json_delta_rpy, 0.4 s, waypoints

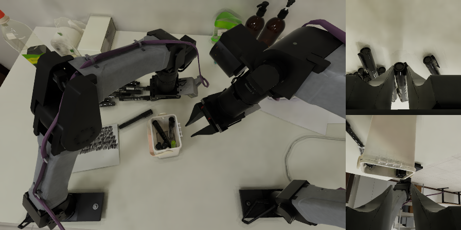R 183 -57 180, -10 40 -91, -89 -44 -9, 26. L 352 60 39, 5 10 -99, -100 -3 -6, 17. Camera 53 0 564, 39 -1 -92, -2 -100 1

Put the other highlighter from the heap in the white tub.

{"right": {"position": {"x": 37.5, "y": -56.4, "z": -5.0}, "rotation": {"roll": -8.3, "pitch": -10.8, "yaw": 8.6}, "grip": 0.31}, "left": {"position": {"x": -6.9, "y": -6.1, "z": 71.5}, "rotation": {"roll": -16.0, "pitch": -2.3, "yaw": -0.3}, "grip": 0.00}}
